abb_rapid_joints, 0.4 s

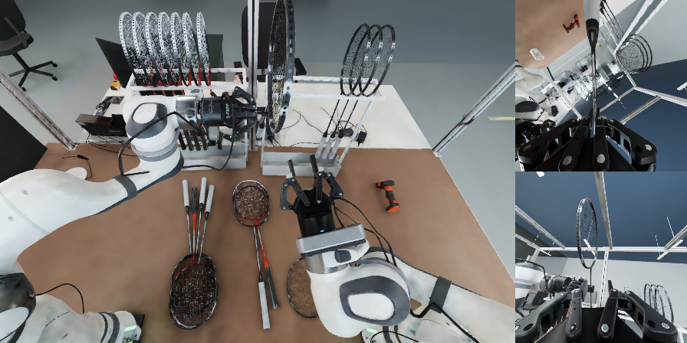R joints 47 -34 21 -138 -124 116 119, 308 -99 729, 83 23 50, 18 -97 15, 46. L joints -29 1 -9 -94 -93 130 -50, 485 -23 721, 6 -100 0, 83 5 56, 8. Camera 6 8 1116, 58 -2 -81, 1 -100 3
T_ROB_R: MoveAbsJ [47.3,-33.9,20.6,-138.2,-124.0,115.9,119.2], vmax, fine, tool0;
T_ROB_R: g_MoveTo 46.5;
T_ROB_L: MoveAbsJ [-29.3,0.6,-8.9,-94.1,-93.1,129.7,-50.2], vmax, fine, tool0;
T_ROB_L: g_MoveTo 8.1;

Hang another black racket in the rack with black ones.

T_ROB_R: MoveAbsJ [47.4,-27.2,19.1,-129.1,-132.8,121.0,122.5], vmax, fine, tool0;
T_ROB_R: g_MoveTo 45.8;
T_ROB_L: g_MoveTo 0.0;
